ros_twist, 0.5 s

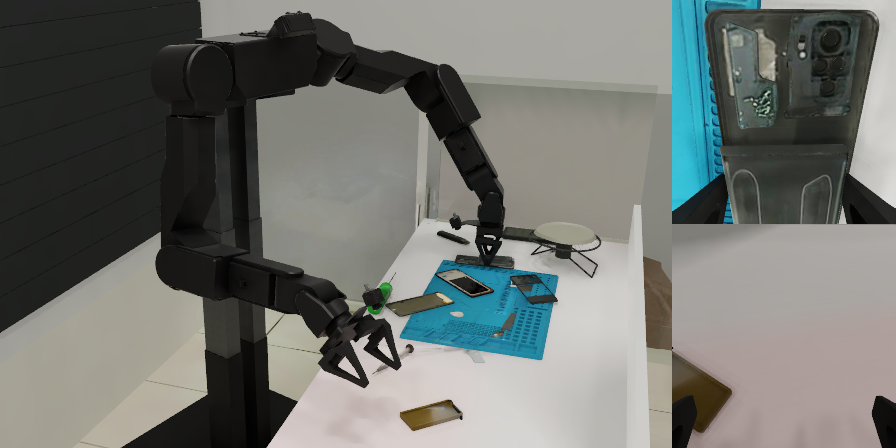R 607 -275 123, 84 -8 -53, 0 -99 15, 99. L 426 524 22, 0 -1 -100, -38 92 -1, 63. Base. Camera 1217 -1218 797, -56 75 -34, 80 60 0

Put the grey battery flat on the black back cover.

right_twist: {linear: {x: 0.000, y: 0.000, z: 0.000}, angular: {x: 0.00, y: 0.00, z: 0.00}}
right_gripper: {position: 0.099}
left_twist: {linear: {x: -0.001, y: 0.000, z: 0.000}, angular: {x: 0.00, y: 0.00, z: 0.00}}
left_gripper: {position: 0.073}
cmd_vel: {linear: {x: 0.000, y: 0.000}, angular: {z: 0.000}}
